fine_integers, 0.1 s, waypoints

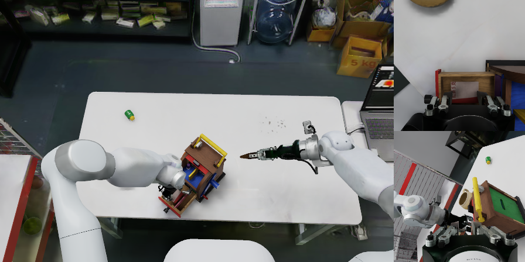R 500 -141 284, 3 92 -40, 44 -37 -82, 24. L 431 108 45, 2 -2 -100, 77 -64 3, 47. Camera 48 -13 1338, 46 3 -89, 3 -100 -2
49982,-14128,28449,-19469,-4295,-3233,2439,43084,10822,4479,28188,13282,139,4707

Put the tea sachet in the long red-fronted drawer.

49946,-14080,28463,-19565,-4406,-3205,2521,43207,10836,3528,28172,13320,196,257
